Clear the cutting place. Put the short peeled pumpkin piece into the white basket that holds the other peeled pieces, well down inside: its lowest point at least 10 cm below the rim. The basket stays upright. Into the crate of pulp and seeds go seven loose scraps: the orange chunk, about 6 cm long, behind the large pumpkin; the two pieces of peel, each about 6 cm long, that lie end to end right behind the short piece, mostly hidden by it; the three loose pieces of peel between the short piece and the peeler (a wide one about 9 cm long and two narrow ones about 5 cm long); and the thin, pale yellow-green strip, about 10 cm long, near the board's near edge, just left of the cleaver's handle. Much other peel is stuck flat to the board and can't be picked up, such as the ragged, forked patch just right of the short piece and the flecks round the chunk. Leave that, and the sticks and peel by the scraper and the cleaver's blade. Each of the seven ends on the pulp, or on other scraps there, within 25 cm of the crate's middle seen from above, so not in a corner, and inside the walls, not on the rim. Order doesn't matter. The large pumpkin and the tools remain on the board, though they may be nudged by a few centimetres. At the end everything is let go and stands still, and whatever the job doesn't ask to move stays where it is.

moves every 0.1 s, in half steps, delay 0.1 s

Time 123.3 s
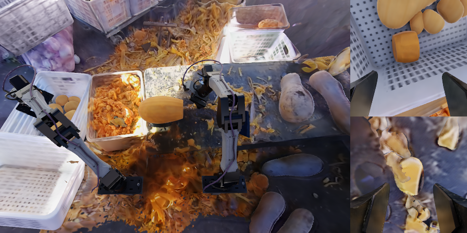C561 R531733401461592509524501597058 L320715379447581524530491595087

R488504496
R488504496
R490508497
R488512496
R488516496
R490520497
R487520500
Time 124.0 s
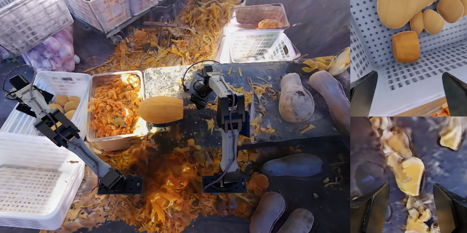C561 R531735400461592508524502597058 L320715379447581524530491595087

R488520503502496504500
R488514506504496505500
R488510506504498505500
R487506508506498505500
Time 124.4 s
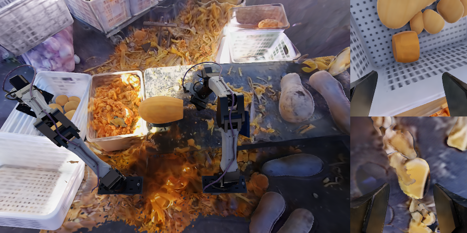C561 R531736399461592506524504597058 L320715379447581524530491595087

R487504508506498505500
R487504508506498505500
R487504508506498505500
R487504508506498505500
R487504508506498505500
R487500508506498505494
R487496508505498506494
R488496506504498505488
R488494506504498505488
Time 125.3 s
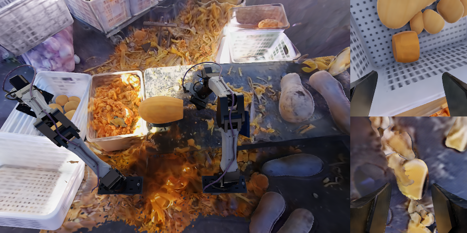C561 R531737400461592507524503597050 L320715379447581524530491595087

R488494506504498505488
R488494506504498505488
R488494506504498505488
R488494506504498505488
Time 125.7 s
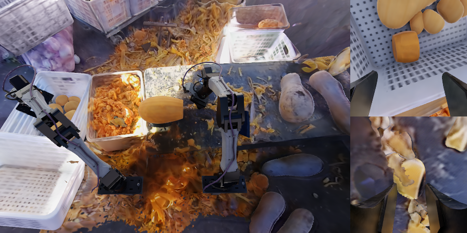C561 R531737400461592507524503597036 L320715379447581524530491595087

R488494506504498505488
R488494506504498505494
R488494506505498504494
R491496506505498504494
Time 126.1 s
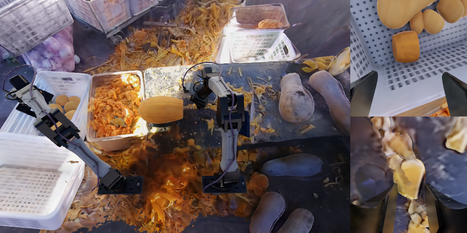C561 R530736400460591506524504597036 L320715379447581524530491595087

R494496505503498502504
R496496502
hold
hold
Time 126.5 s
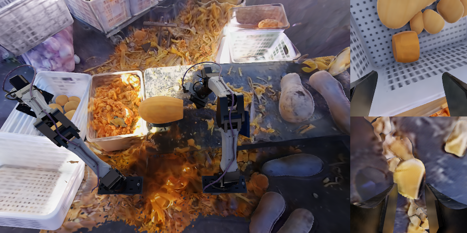C561 R529736400459591507523503597036 L320715379447581524530491595087

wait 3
R498466499
R495434496502502501500
R484392495505504504500
R474358488507506508500
R461338475509510512500
R451332465509514514500
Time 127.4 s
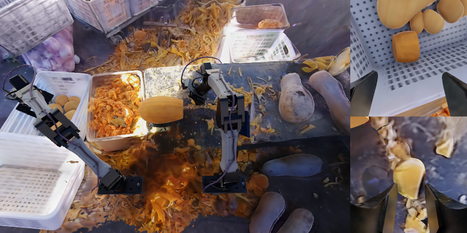C561 R526723401457589511522498597036 L320715379447581524530491595087

R446342459505516516500
R444352458504516518500
R440368457501518518500
R435380453500520517500
